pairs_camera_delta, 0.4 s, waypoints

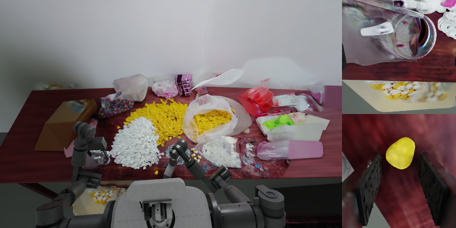R 1 404 1257, -5 59 81, 41 -73 55, 31. L -486 266 1215, 2 63 78, 100 -5 2, 94. Camera 1252, -1 -62 -79

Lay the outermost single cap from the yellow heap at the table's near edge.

R: position x=+2 y=-12 z=-9 rotation rx=+0.1 ry=+0.2 rz=+0.0 grip=+5 | L: position x=+0 y=+0 z=+0 rotation rx=+0.0 ry=+0.0 rz=+0.0
